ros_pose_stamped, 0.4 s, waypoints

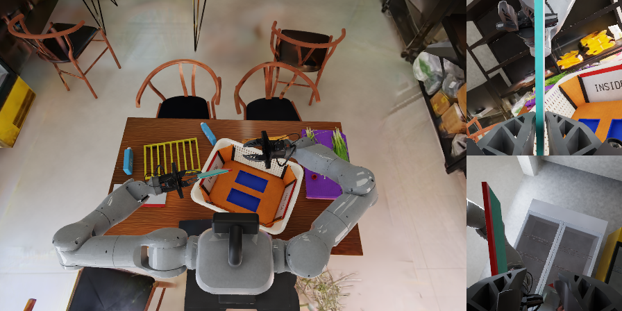R 382 -23 367, -25 91 33, 93 14 33, 29. L 336 162 240, 32 -95 -5, -85 -26 -47, 6. Camera -129 -13 1305, 46 3 -89, 4 -100 -2
right_pose: {position: {x: 0.3818, y: -0.0232, z: 0.3674}, orientation: {x: -0.263, y: -0.515, z: -0.599, w: 0.554}}
right_gripper: {position: 0.0289}
left_pose: {position: {x: 0.3357, y: 0.1616, z: 0.2403}, orientation: {x: 0.469, y: -0.553, z: 0.639, w: 0.257}}
left_gripper: {position: 0.0059}

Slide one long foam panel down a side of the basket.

right_pose: {position: {x: 0.3817, y: -0.0232, z: 0.3674}, orientation: {x: -0.263, y: -0.516, z: -0.599, w: 0.553}}
right_gripper: {position: 0.0291}
left_pose: {position: {x: 0.3946, y: 0.0989, z: 0.2653}, orientation: {x: 0.403, y: -0.514, z: 0.644, w: 0.399}}
left_gripper: {position: 0.0000}
